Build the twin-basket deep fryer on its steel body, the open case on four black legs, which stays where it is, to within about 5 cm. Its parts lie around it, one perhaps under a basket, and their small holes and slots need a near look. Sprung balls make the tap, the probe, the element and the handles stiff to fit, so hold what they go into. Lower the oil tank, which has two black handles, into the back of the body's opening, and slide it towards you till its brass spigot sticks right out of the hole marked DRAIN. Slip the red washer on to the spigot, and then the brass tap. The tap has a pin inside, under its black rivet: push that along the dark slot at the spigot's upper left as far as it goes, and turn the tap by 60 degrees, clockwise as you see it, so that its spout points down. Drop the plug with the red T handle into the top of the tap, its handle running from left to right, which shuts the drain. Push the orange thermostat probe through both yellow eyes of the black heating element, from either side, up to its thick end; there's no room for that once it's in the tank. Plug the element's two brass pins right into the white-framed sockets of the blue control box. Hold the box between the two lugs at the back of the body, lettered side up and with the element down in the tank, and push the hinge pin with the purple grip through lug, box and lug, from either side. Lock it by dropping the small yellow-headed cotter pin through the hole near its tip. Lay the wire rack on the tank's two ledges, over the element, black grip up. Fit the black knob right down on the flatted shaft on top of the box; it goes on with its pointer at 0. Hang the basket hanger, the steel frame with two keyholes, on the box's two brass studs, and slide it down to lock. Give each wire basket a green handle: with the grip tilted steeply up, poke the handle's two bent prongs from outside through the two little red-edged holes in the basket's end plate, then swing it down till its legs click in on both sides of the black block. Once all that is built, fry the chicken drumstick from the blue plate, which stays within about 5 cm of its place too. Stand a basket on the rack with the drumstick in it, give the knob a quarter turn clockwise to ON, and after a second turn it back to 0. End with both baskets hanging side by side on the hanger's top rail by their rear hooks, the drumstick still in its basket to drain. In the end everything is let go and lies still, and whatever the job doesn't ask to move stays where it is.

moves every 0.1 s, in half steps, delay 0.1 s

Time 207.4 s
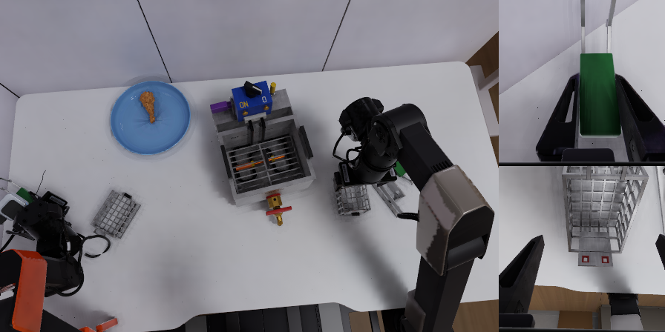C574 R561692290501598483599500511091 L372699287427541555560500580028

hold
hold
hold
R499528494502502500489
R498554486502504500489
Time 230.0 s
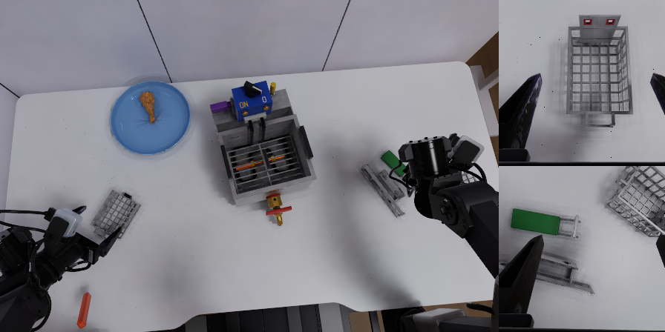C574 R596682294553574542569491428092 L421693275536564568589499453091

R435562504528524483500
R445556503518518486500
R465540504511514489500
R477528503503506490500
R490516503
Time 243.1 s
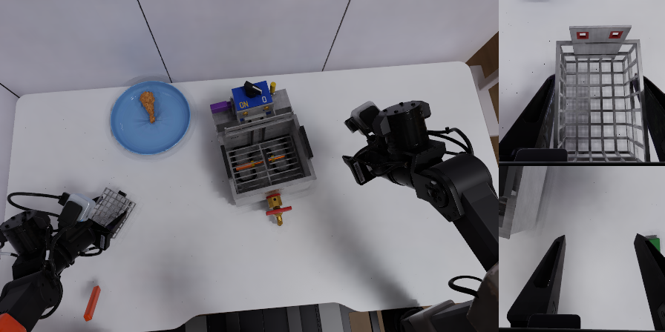C574 R560672304483591537584494553055 L427693282537565567588499452062

R635600517457488477500
R635602515455488476500
R609586511460492481500
R585572510467496486500
R554550507479498491500
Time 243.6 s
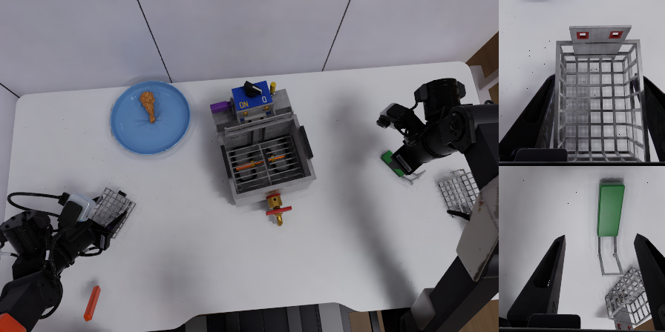C574 R587692307498600505576498565055 L427693282537565567588499452062

R534532504487500494500
R516514502494498497500
R506506501
hold
hold
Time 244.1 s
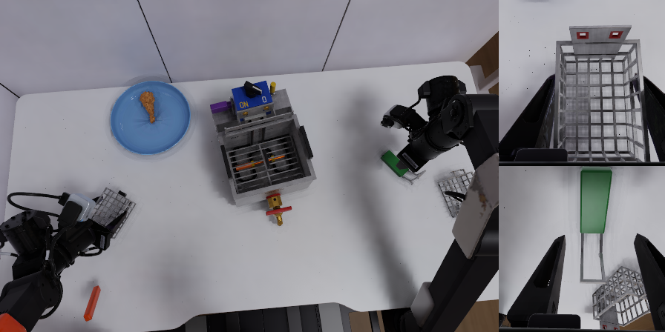C574 R591695307500600500576500566055 L427693282537565567588499452062

R502522496500502500487
R503544492500502502487
R502552486498502502493
R502550486
R501542490
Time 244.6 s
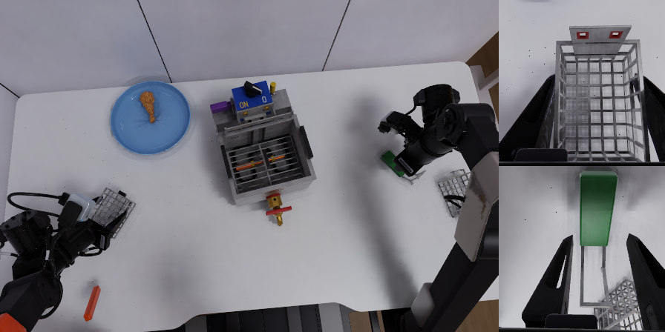C574 R592705306500600500576500565043 L427693282537565567588499452062

R501532494
R500522498
R500516498
R500510498
hold
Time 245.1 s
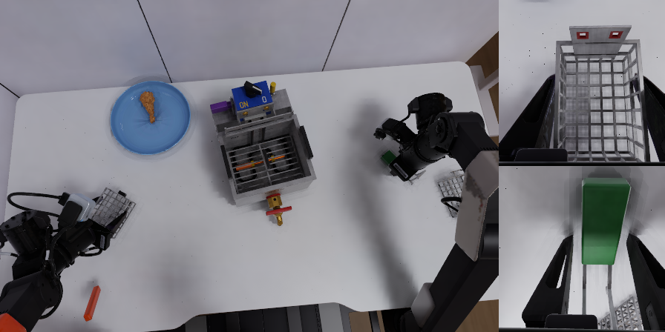C574 R592709306500600500576500565043 L427693282537565567588499452062

R500502500498502500460
R500500500498502500460
R500500500500502500472
R500500500500500500473
R500500500500500500473
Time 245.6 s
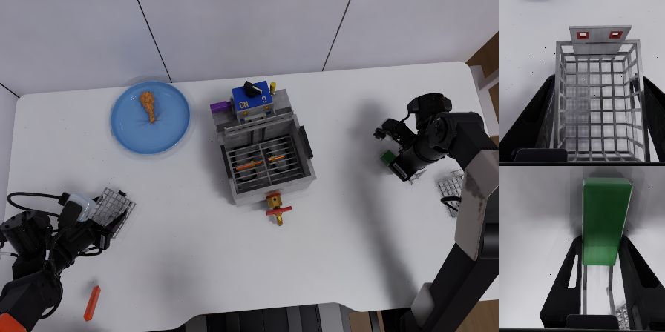C574 R592709306500600500576500565028 L427693282537565567588499452062

R500500500500500500473
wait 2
R500480500
R500462500
R500452504
R499450506
R500468504
R502486502
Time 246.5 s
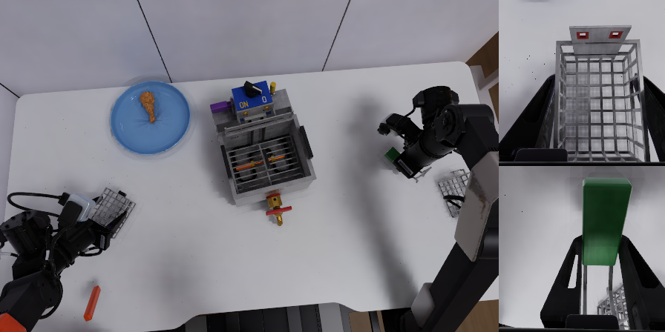C574 R592701306500600499576501565028 L427693282537565567588499452062

hold
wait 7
R461484523516520516490 L541476479482506480490
R422468547530540534490 L582452456464512461490
R399448554537540545490 L603430448461518455490
R394438545534536549490 L603428448461518453490
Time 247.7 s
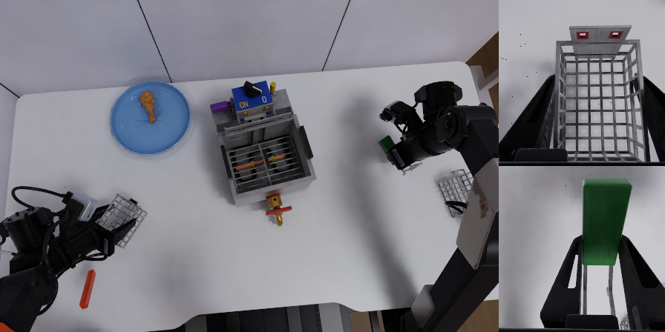C574 R580696313481597517589509545028 L439686274555567551582470451062

R393424533528532554490 L605434450459518453490
R390414525523528557490 L606436455457518452490
R390402511517522562490 L611436463457520452490
R388392496512516566490 L615440470459520455490
R394386479506508565490 L621442479459522455490
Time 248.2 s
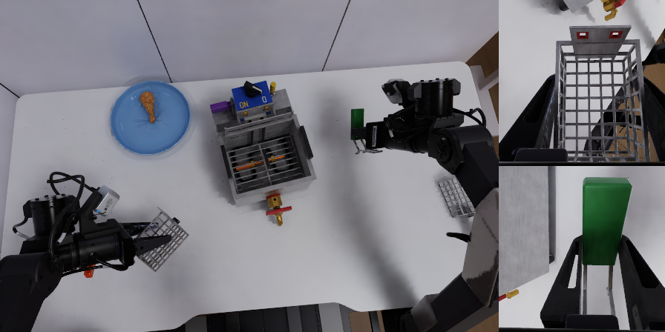C574 R553675320443571541582553522028 L466669264586548519552423463062

R396380463502502567490 L625442483459522453490
R406380444496494564490 L628442487459522453490
R414380429493486560490 L628444487461522453490
R426384414487478555490 L607460485470520462490
R433386403487472553490 L594468487472516466490
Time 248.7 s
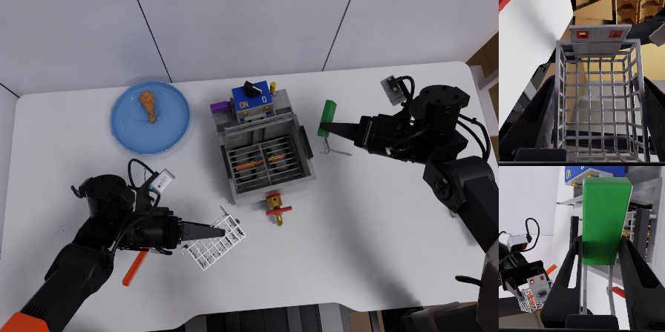C574 R530647307411533532539590517028 L493653263599514497513402489062

R449396389483466544490 L570480486479512475490
R459404376481460538490 L550490488486510484490
R450440383478456534490 L523504491495506493490
R439476392478450530490 L506506497
R427552455486464514490 L502506496
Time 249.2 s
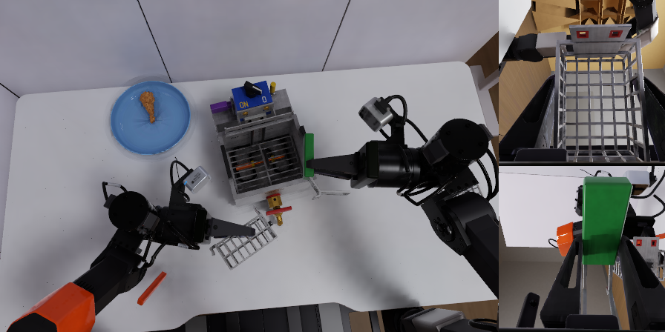C574 R518626279400501496501600503028 L503649262599500490500400498062

R421614519494484503490 L502506498
R431626540490494497490 L502506498
R444614529489496495490 L502506498
R464576518492498497490 L502504498
R477546507
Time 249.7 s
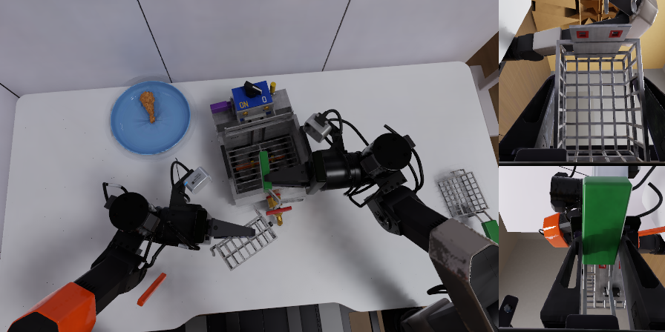C574 R505647284401500488500600500028 L503650262599500490500400498062

R488524503
R494512499
R498504498
hold
hold
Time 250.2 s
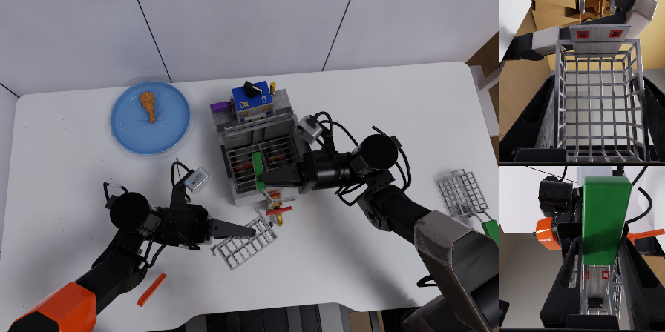C574 R503650284401500488500600499028 L503650262599500490500400498062

hold
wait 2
R490500499502502498490
R482498498
R481498492502500500490
R483494492
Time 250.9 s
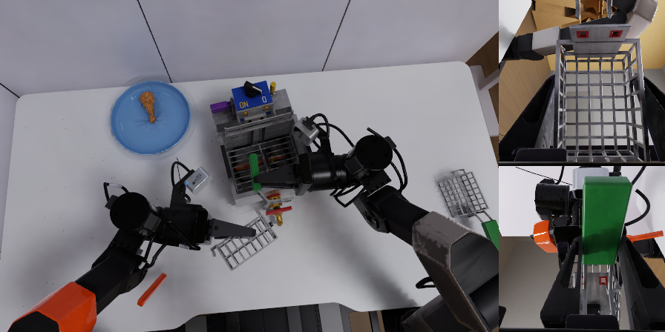C574 R501650284401501490501600500028 L503650262599500490500400498062

R491498495
R496498498
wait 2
R498498500
R496496498
R494496497
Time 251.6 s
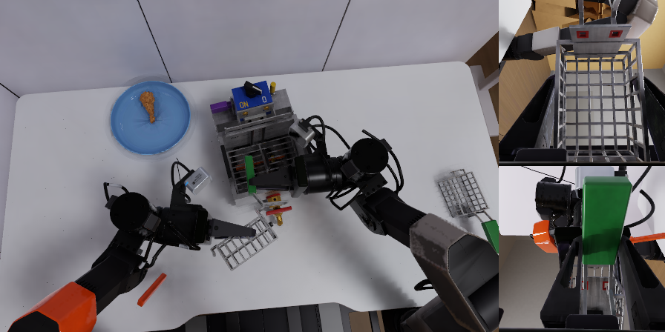C574 R500650283401500489500600501028 L503650262599500490500400498062

R492498497
R490500497
R489500495
R493500495
hold
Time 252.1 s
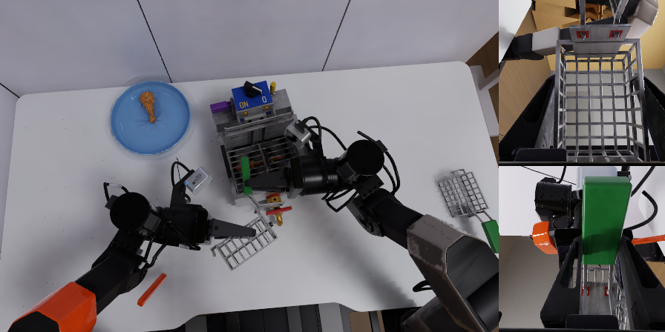C574 R498650282401500489500600501028 L503650262599500490500400498062

hold
hold
R500500500500506500490 L502500498500496500490
R500500498500510498490 L502500498500490500490
R504500497500514498490 L505500495500486500490
R506496497500516500490 L507498495502484500490
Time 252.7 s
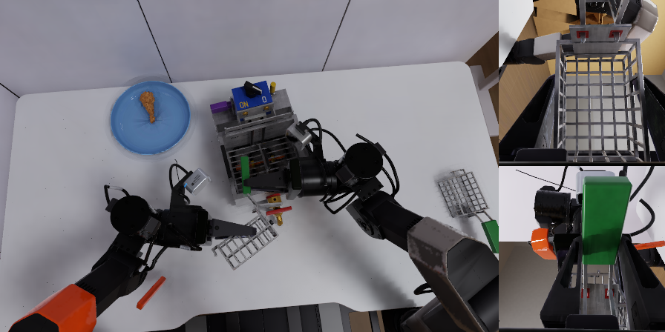C574 R498650283400501497501600501028 L504650262600501497501400499062

R507494495500518502490 L507496493502482500490
R507494493500520502490 L509496493500480500490
R509494491500520502490 L509496491500480498490
R509494489502520502490 L509496491502480498490
R509494489502520502490 L509498493502482498490
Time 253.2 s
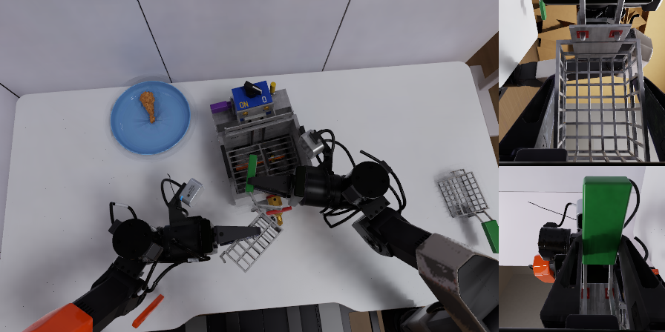C574 R500650284401501516501600501028 L506651263599501516501400500062

R508494487500518502490 L509496493502482500490
R508494487500516500490 L509496495502482500490
R507494489502516502490 L507496493502482498490
R507494491502516502490 L507496495500484498490
R507496491500516500490 L507498495500484500490
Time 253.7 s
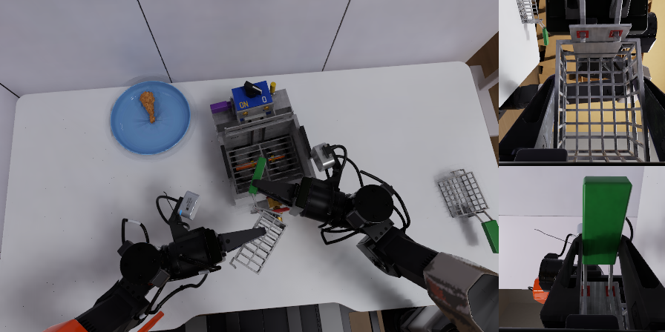C574 R502651284406501533501600501028 L507651263594501533501400499062

R505494491500514502490 L504496497502486500490
R503494488502512502490 L504498497502486500490
R503496490502510500490 L504498499500486498490
R505494491500508502490 L504498497500488498490
R503494490 L504496497
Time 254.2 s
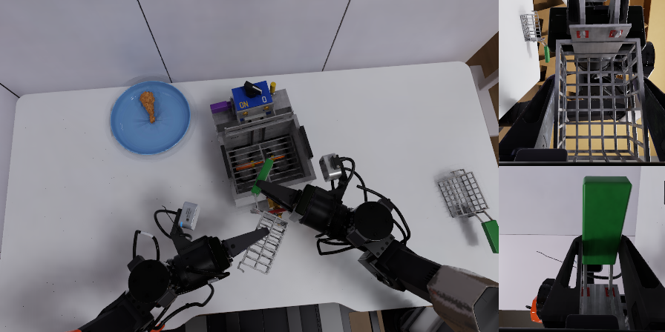C574 R503650283411501545501600501028 L509650263590501544501400499062

R501496492
R499496496
R499496496 L498498502
R499496496 L498498502
R499496496 L498498502
R499496496
hold
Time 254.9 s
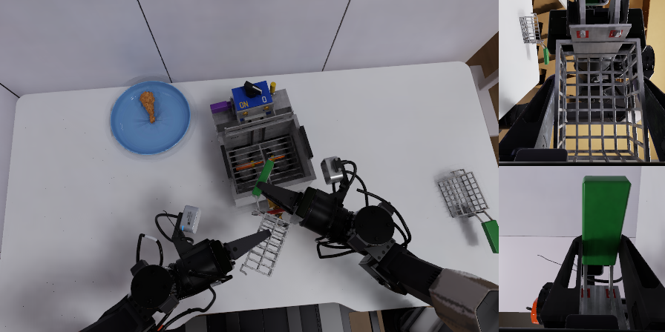C574 R503650283411500546501600501028 L509650262589500545501400499062

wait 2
R498500500500496500490
R496500500500490500490
R496502501500492498517
R500502504500498498517 L498498504
R500502504500500500513
R501504506
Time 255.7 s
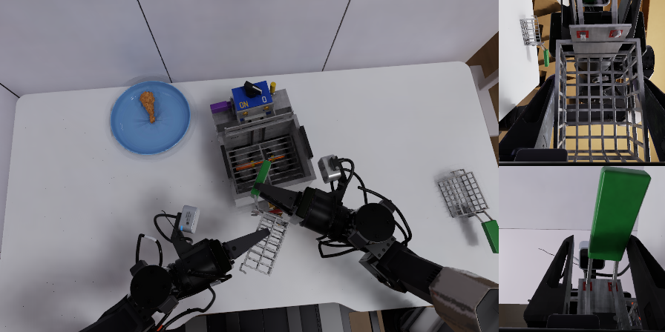C574 R503649282409500541500600501043 L508650263589501546501400500062

R501504506
R501504504
R501504504
R538502487
R574502469
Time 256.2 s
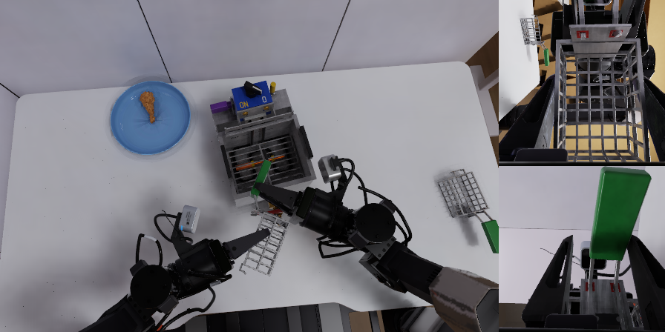C574 R504650281409500540501600501043 L509650262589501546501400500062

R572496471
R549484482
R521488493
R508496497
hold
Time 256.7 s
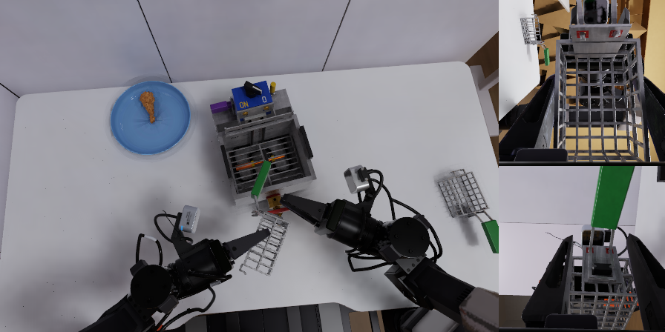C574 R514649277409499541500600502043 L509650262589501546501400500062

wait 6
L469526490525518511490
L438552482548534522490
L414574492549532526490
L412576495547532528490
L412570495549532526490
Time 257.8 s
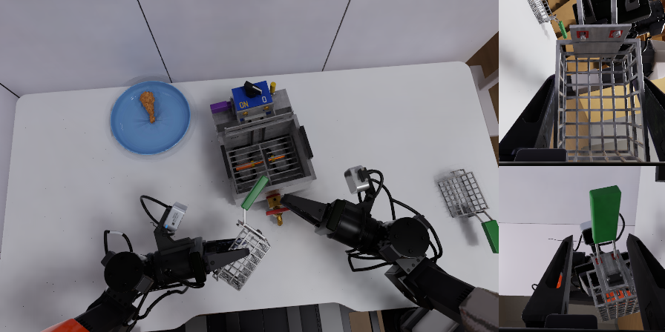C574 R514649277409500541500600501043 L496661256599504517511409460062

L414566498549532524490
L421566502549532526490
L432558512545530524490
L449534504536526517490
L441546503546536522490
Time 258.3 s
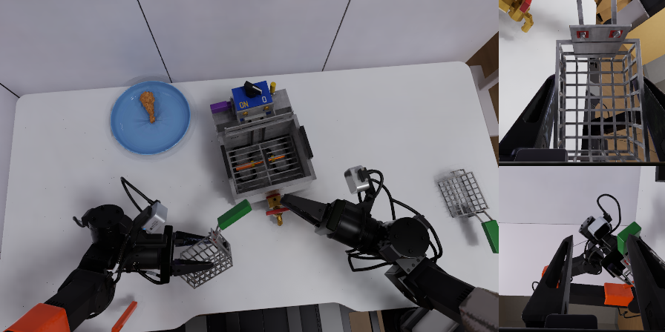C574 R514649277409500541500600501043 L482675255598520498513432428062

L429558501557548527490
L421568506567558532490
L414576508574568535490
L412578511578574536490
L417578516572572535490
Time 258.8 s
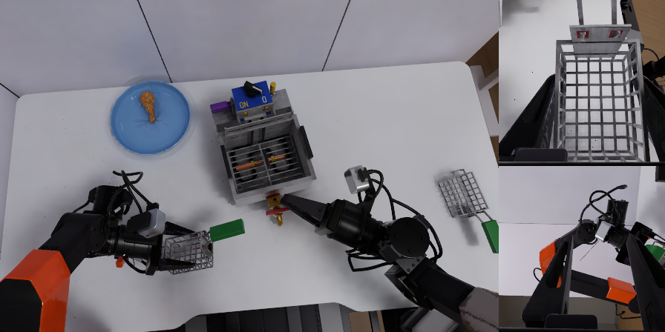C574 R514649277409500541500600501043 L470689257587546483495474404062

L439562519551550526490
L466540518530526516490
L483522510519514508490
L489514505509508505490
L494506501
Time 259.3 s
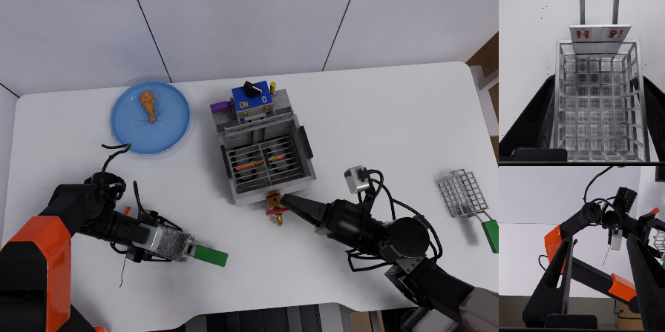C574 R514649277409500541500600501043 L461700260573565477470501405062

hold
hold
hold
hold
L500506500
L500512500
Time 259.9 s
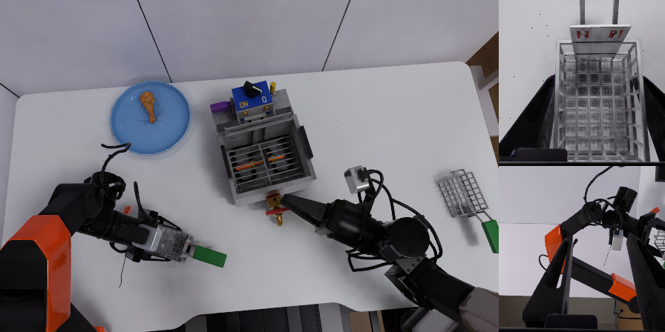C574 R514649277409500541500600501043 L460700260573565477469501405062

L500514500
L500514498
L500514496
L500514496
L500516496
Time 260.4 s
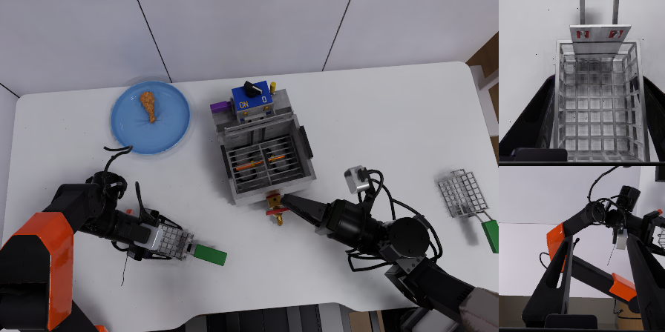C574 R514649277409500541500600501043 L460702261573565478470502405062

L499518496
L500500500500500500490
hold
hold
hold
L500504496498500500522
